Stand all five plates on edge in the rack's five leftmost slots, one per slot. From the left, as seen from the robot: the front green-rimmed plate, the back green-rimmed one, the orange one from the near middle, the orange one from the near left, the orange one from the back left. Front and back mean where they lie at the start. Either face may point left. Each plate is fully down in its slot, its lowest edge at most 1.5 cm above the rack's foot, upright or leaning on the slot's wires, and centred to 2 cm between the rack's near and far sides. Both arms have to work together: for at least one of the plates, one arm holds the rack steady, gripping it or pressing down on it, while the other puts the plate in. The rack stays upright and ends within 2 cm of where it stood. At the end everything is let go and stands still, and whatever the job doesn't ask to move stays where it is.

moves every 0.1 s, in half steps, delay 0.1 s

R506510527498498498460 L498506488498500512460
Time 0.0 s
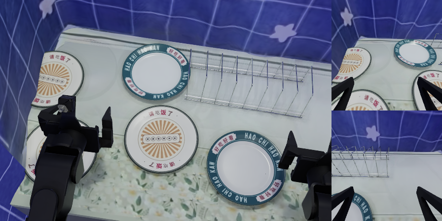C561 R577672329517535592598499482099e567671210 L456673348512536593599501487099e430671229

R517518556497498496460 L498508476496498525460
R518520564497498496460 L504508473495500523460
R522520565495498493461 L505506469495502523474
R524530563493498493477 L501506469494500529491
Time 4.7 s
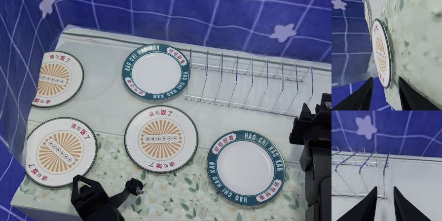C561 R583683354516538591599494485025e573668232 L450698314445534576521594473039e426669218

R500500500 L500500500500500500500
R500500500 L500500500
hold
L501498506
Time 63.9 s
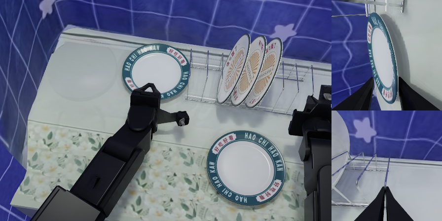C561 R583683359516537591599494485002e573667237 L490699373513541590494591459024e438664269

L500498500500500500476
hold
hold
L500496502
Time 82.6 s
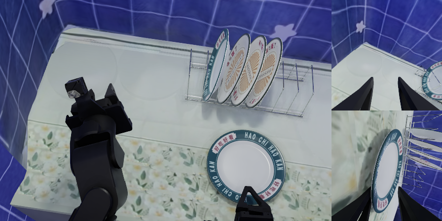C561 R544697306506541591501409541039e563667189 L467651345491532594595476517038e435671246

R503502504 L485502496499492494500
L485504496497492494500
L485504496499492496500
L493504495
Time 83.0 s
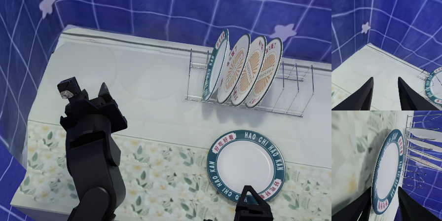C561 R544698307506541591502409541039e563668190 L464650345487531594594474521038e436671246

L499506494
L499508496
L499506496
L501506496
L501506496
L502504498
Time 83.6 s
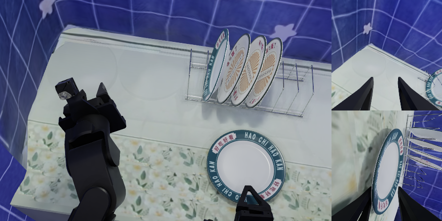C561 R544698307506541591502409541039e563668190 L464650345487531594594473522038e436671245

L498504498
hold
hold
hold
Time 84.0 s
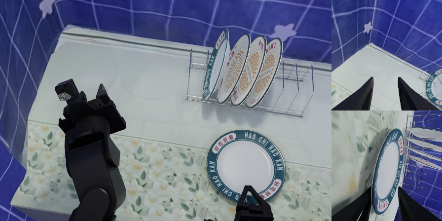C561 R544698307506541591502409541039e563668190 L464651345486532594594473523038e437671245

hold
R500500500500500500461
R500500500500500500461
R500498500500500500475
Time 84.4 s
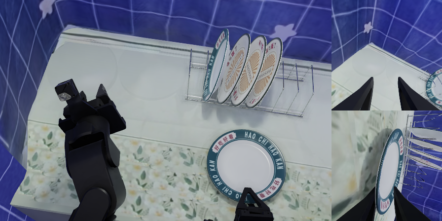C561 R544698307506542591502409542005e563668190 L464651345486532594594473523038e437671244

R500498502502500500495
R500496502
hold
hold
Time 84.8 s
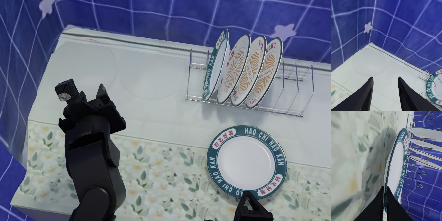C561 R544698307506541591502409541003e563668190 L464651345486532594594473523038e437671244

R499466494
R498434486
R493396469
R490382449507500503497
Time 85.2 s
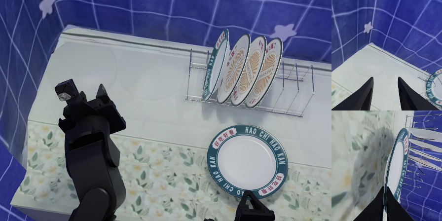C561 R544690305506542590502409542003e562667188 L464651345486532594594473523038e437671244

R492424459
R498460484
R500490498
R499496496
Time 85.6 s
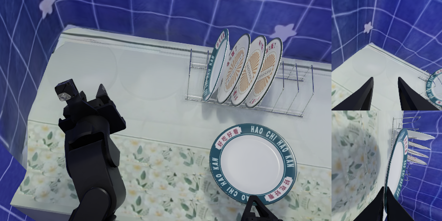C561 R543681300506542591503409542003e562665183 L464651345486532594594473523038e437671244

R500496498
R498496498
R498498498
R498498498
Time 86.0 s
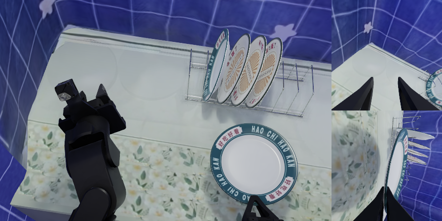C561 R543681300506542591503409541003e562665183 L464651345486532594594473523038e437671244

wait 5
R496498503e500500502
R491488509505500505497e501502508
R483472519512502514497e500506514
R476454532519504519497e502510526
R470442541522506525497e502514538
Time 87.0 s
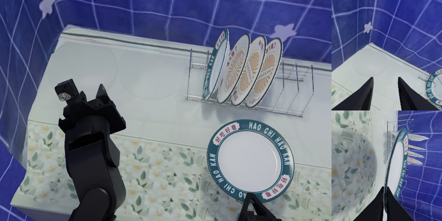C561 R540676302504536593512407535003e563666185 L464651345486532594594473523038e437671244

R468432545523506533497e501516546
R468428545524506539497e499516551
R470422545525510543497e498516555
R470422543521510547497e497516561
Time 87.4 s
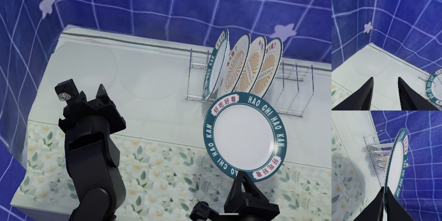C561 R534662310502521598541411518003e564668194 L464651345486532594594473523038e437671244

R470426541518510552497e498516565
R473432538512510555497e496514567
R471442535507508558497e494512570
R471450533503508558497e492510570
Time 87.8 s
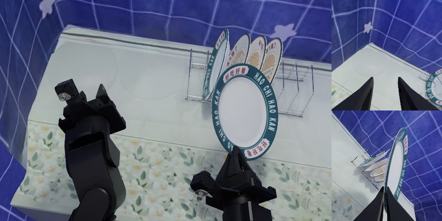C561 R530650316503515599574434508003e564671205 L464651345486532594594473523038e437671244

R466462529496504557497e492508570
R461474526490500556497e492504568
R459484524486498553497e492502566
R454490519481496549497e491500564
